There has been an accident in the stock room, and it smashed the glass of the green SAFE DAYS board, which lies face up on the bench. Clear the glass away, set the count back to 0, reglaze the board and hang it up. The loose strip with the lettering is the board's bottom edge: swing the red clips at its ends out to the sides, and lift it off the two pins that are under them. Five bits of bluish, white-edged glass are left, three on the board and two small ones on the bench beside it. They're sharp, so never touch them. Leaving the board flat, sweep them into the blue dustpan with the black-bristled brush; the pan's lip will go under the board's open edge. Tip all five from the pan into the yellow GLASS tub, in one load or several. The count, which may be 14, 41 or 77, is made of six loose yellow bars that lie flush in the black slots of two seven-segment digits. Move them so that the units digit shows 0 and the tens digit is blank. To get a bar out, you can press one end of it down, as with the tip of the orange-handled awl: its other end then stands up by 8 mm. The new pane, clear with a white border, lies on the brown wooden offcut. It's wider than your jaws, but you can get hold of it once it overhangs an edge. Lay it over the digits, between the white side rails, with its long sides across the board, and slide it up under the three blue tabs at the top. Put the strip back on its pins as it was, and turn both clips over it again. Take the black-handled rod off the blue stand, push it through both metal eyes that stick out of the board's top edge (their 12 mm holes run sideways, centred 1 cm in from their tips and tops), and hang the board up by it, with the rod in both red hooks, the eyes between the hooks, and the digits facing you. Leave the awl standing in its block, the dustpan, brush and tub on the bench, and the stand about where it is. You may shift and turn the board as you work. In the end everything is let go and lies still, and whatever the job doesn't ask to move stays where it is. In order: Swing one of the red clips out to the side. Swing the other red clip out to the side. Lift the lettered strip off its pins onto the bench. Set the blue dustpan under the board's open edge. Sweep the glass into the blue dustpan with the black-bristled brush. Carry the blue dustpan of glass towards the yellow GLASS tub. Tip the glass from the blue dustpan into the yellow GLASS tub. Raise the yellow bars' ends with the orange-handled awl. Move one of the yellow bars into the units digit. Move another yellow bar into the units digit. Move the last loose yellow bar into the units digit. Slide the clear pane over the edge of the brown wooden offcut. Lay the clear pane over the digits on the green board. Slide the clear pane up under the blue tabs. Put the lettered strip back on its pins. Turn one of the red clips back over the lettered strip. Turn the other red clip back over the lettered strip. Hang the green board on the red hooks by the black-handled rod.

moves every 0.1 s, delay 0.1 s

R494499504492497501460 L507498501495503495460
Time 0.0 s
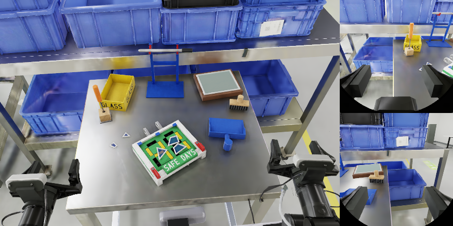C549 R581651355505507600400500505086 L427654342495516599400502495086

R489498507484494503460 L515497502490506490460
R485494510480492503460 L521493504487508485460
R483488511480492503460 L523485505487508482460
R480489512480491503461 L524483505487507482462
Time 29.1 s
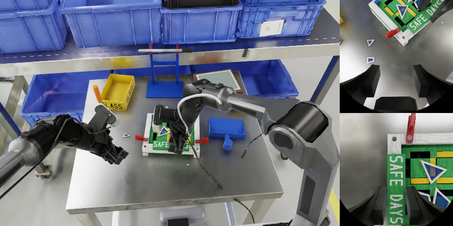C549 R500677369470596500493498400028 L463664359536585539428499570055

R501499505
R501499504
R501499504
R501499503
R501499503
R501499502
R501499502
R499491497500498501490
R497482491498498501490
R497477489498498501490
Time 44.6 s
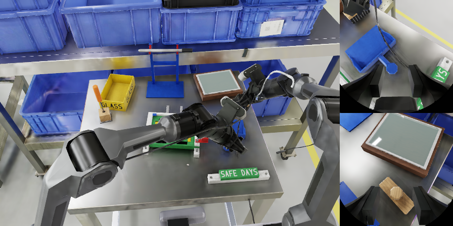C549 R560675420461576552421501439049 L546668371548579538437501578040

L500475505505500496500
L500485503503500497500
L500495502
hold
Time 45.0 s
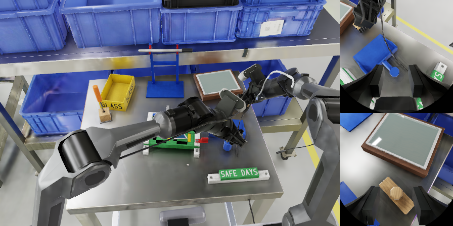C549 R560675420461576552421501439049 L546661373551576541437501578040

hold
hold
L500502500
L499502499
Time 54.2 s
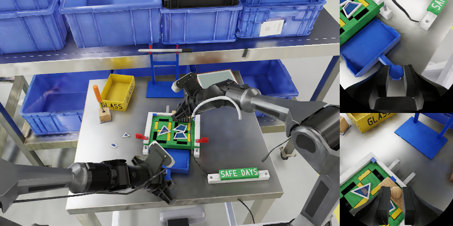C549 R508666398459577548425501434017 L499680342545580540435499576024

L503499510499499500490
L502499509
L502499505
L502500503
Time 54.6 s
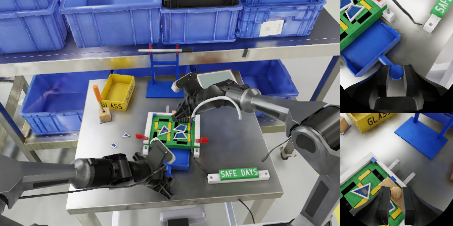C549 R508666398459577548425501434018 L499679345545580539435498576024

L501500502
L501499502
L502500501
L502500501
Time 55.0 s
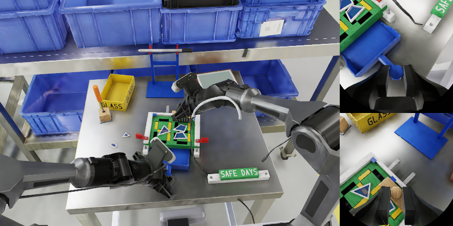C549 R508666398459577548425501434018 L499679345545580539436498576024

hold
hold
hold
hold
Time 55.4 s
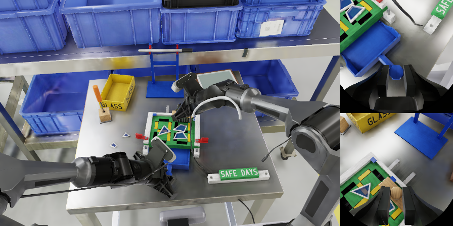C549 R508666398459577548425501434018 L500679345545580539435499576024

hold
L500500500500500500533
L500500500500500500533
L500499500500500500526
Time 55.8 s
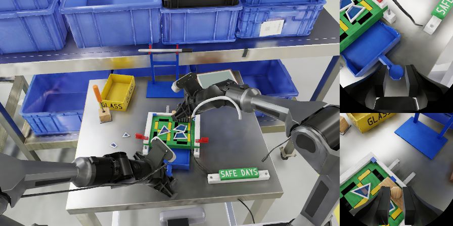C549 R508666398459577548425501434018 L499680346545581539435499576040

L500499500500500500507
hold
hold
hold
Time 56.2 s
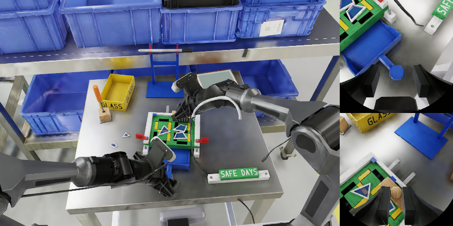C549 R508666398459577548425501434018 L499680346545581539434500575056

R499505499 L496489496
R499510499500501501490 L493479493500501502500
R499514499 L481475494499499503500
R500516498 L471476495497497504500
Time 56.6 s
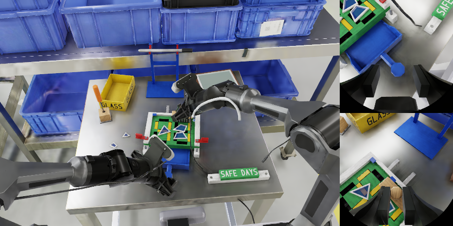C549 R508667398459577549424501435018 L497675345543581539434499575056

R500512498 L475485497497497503500
R500507493 L470494497495496505500
R500506486500499499490 L465500497494495506500
R499505480 L458503497493494507500
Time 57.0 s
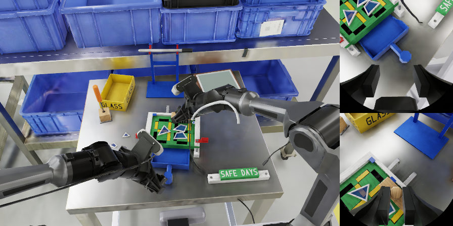C549 R507668398458575551424501435018 L489671344538584537431499573056

R499506480 L465505496494496506500
R500507477 L463507495493496507500
R501508474 L459507494491495507500
R500509473 L458507494491495507500
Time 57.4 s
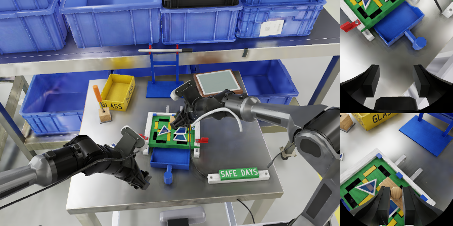C549 R506668393457575551425502434018 L477670344532588535427500568056

R500510469497500498490 L463502496494496505500
R500512465497500498490 L468496500498496504500
R501513462496500497490 L479499499499498502500
R502515460496501497490 L490502497
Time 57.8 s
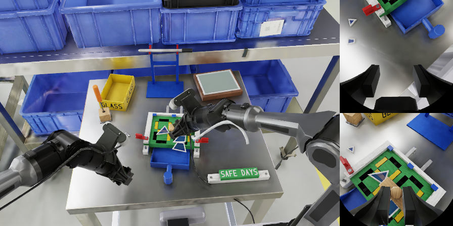C549 R505668382457575551425502433018 L465667345526590534423498563056

R505516461496501495490 L497505496497500501500
R509516463495502493490 L498507495496500501500
R509502478496503494490 L498507495497500501500
R509486492497504496490 L499507495497500501500
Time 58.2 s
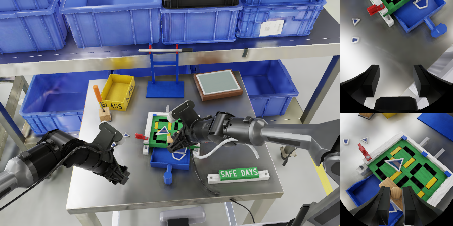C549 R505668373457576550425502433018 L464667344526590534423498564056

R508484500498502497490 L499506496497499501500
R500482515 L499506497
R494484527 L499505497
R490489537 L500504498
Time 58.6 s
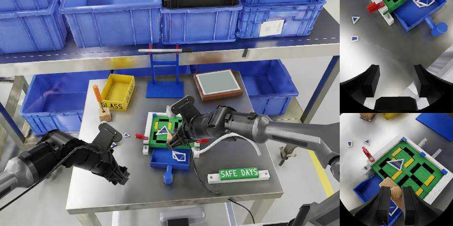C549 R504662373459577549424501435018 L464667344526591533423499563056

R489496539500501498490 L500503499
R490500537
R494501528
R496501524500500499490
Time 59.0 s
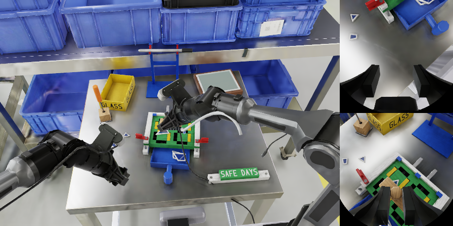C549 R498659385459577549424501435018 L464668344525591532422499563056

R497502522
R498501521
R499501518
R500500515
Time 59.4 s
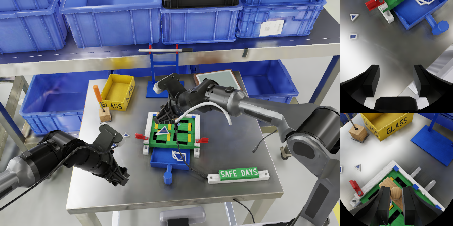C549 R495660392458577549425501434018 L464668344525591532422499563056

R501499510
R503501508501501500490
R503503507
R503504508502501501490
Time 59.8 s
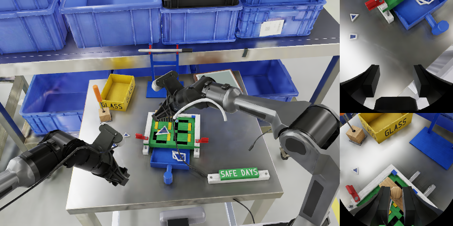C549 R494661394459577549425501434018 L464668344525591532422499563056

R502505508
R503504507
R504502505
R504500503
